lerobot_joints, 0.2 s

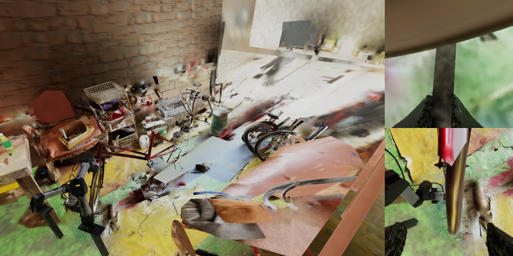R joints 29 102 102 -61 -14 7, 363 -33 -76, 29 43 -85, 47 -84 -27, 71. L joints -5 208 95 47 26 47, 291 173 -763, 31 -48 -82, -85 -53 -1, 18. Camera -577 -1343 1269, 79 27 -55, 32 -95 0
{"right_j1.pos": 28.6, "right_j2.pos": 102.5, "right_j3.pos": 102.3, "right_j4.pos": -61.1, "right_j5.pos": -13.7, "right_j6.pos": 6.7, "right_grip.pos": 75, "left_j1.pos": -5.2, "left_j2.pos": 208.3, "left_j3.pos": 94.9, "left_j4.pos": 46.7, "left_j5.pos": 26.0, "left_j6.pos": 47.4, "left_grip.pos": 20}

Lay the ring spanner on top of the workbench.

{"right_j1.pos": 26.0, "right_j2.pos": 99.6, "right_j3.pos": 97.7, "right_j4.pos": -59.5, "right_j5.pos": -13.4, "right_j6.pos": 1.4, "right_grip.pos": 75, "left_j1.pos": -3.1, "left_j2.pos": 205.9, "left_j3.pos": 89.0, "left_j4.pos": 47.3, "left_j5.pos": 29.4, "left_j6.pos": 60.0, "left_grip.pos": 0}
